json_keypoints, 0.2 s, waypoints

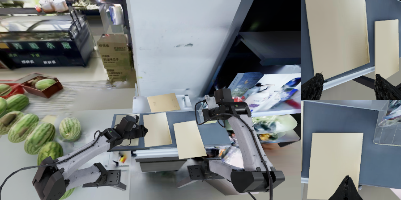R 253 -309 255, 42 3 -90, 11 -99 2, 0. L 220 64 155, 39 -58 -72, -12 -80 58, 59. Camera -115 36 885, 62 -4 -78, -5 -100 0
{"right": {"points": [202.5, -313.1, 363.6, 252.3, -299.4, 254.9, 254.5, -319.3, 255.2]}, "left": {"points": [173.5, 132.9, 241.5, 215.5, 31.9, 178.3, 224.7, 95.1, 132.4]}}

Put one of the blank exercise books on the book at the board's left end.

{"right": {"points": [193.2, -313.0, 372.7, 246.1, -298.1, 265.5, 247.9, -318.1, 265.5]}, "left": {"points": [162.6, 85.0, 215.6, 206.1, -22.6, 169.3, 214.1, 25.0, 118.8]}}
